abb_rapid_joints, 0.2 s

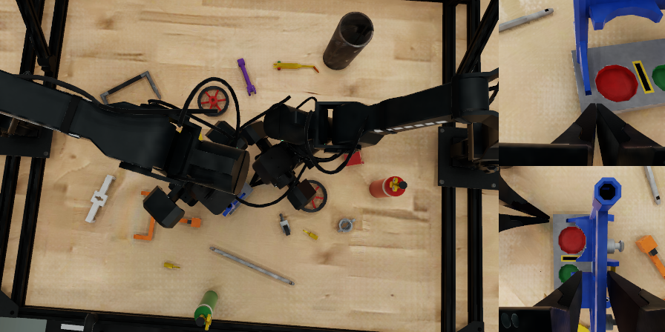R joints -12 111 91 -58 5 25, 106 -56 126, 15 20 -97, 78 -62 -1, 17. L joints 2 110 50 13 -29 -28, 91 28 35, 50 -58 -65, -76 -65 0, 0. Camera 148 21 756, -12 -1 -99, -7 100 0
T_ROB_R: MoveAbsJ [-12.2,110.6,91.5,-57.7,5.5,25.3], vmax, fine, tool0;
T_ROB_R: g_MoveTo 17.4;
T_ROB_L: MoveAbsJ [2.3,110.3,50.2,13.0,-29.1,-28.1], vmax, fine, tool0;
T_ROB_L: g_MoveTo 0.0;

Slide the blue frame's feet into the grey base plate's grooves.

T_ROB_R: MoveAbsJ [-12.1,110.2,90.8,-57.3,6.0,25.5], vmax, fine, tool0;
T_ROB_R: g_MoveTo 17.7;
T_ROB_L: MoveAbsJ [-0.1,105.7,47.5,10.4,-30.8,-30.3], vmax, fine, tool0;
